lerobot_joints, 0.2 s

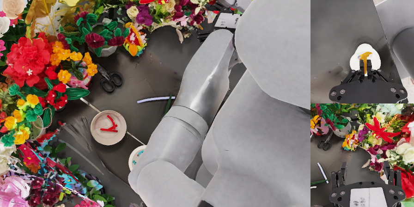R joints -57 13 1 -129 7 15 0, 268 -226 229, 82 11 -56, 15 -99 3, 70. L joints -26 -10 92 -67 34 55 -57, 168 -164 63, 0 -12 -99, -91 41 -5, 5. Camera 63 261 1249, 17 -23 -96, -81 -59 0
{"right_j1.pos": -57.5, "right_j2.pos": 13.5, "right_j3.pos": 1.4, "right_j4.pos": -128.5, "right_j5.pos": 7.2, "right_j6.pos": 14.9, "right_j7.pos": 0.0, "right_grip.pos": 100, "left_j1.pos": -25.9, "left_j2.pos": -9.9, "left_j3.pos": 91.7, "left_j4.pos": -67.3, "left_j5.pos": 34.4, "left_j6.pos": 54.7, "left_j7.pos": -57.3, "left_grip.pos": 7}

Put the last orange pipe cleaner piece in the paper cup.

{"right_j1.pos": -57.5, "right_j2.pos": 13.5, "right_j3.pos": 1.4, "right_j4.pos": -128.5, "right_j5.pos": 7.2, "right_j6.pos": 14.9, "right_j7.pos": 0.0, "right_grip.pos": 100, "left_j1.pos": -24.5, "left_j2.pos": -10.4, "left_j3.pos": 90.5, "left_j4.pos": -65.6, "left_j5.pos": 36.2, "left_j6.pos": 53.3, "left_j7.pos": -57.1, "left_grip.pos": 3}
